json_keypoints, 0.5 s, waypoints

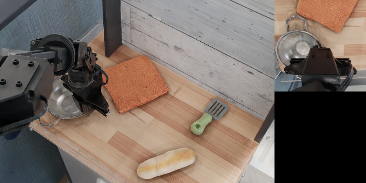R 262 135 32, 3 0 -100, -1 -100 0, 9. Camera 25 -153 627, 44 33 -83, 60 -80 0
{"arm": {"points": [259.2, 134.4, 152.2, 262.4, 148.9, 32.3, 262.1, 120.2, 32.2]}}

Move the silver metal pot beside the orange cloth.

{"arm": {"points": [281.1, 115.5, 188.2, 284.5, 125.4, 68.2, 284.1, 105.4, 68.2]}}
